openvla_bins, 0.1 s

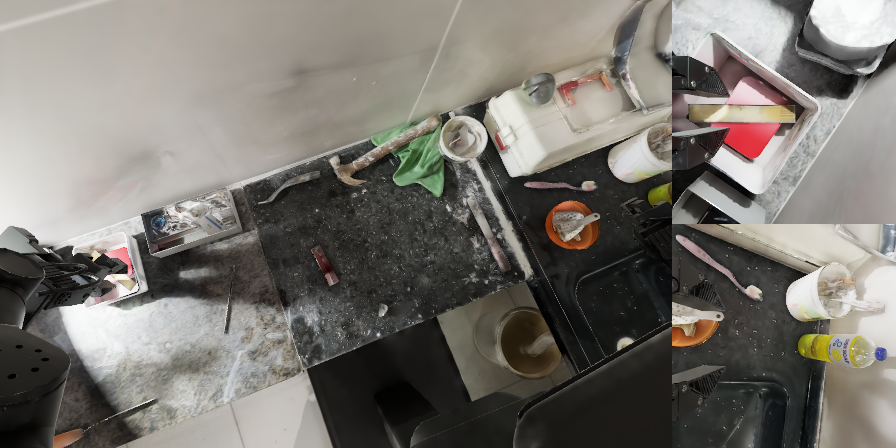R 640 -3 776, 44 -7 90, 50 85 -18, 60. L -494 118 824, -11 13 99, 59 -79 17, 34. Camera 894, 2 -22 -97

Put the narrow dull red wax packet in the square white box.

128 128 128 128 128 128 150 128 127 123 128 128 128 85
